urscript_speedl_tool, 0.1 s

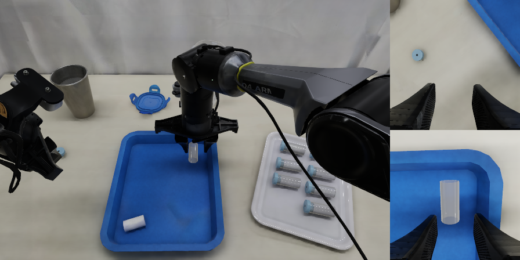R 5 451 376, -1 99 10, 100 1 0, 35. L -254 353 283, 1 92 40, 77 25 -59, 36. Camera 506, 0 73 68, 100 -1 0

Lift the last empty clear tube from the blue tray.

speedl(in_tool([-0.003, -0.014, 0.000, -0.03, 0.01, 0.03]), a=5) # right
rq_move(162) # right
speedl(in_tool([0.000, 0.000, 0.000, 0.00, 0.00, 0.00]), a=5) # left
rq_move(162) # left
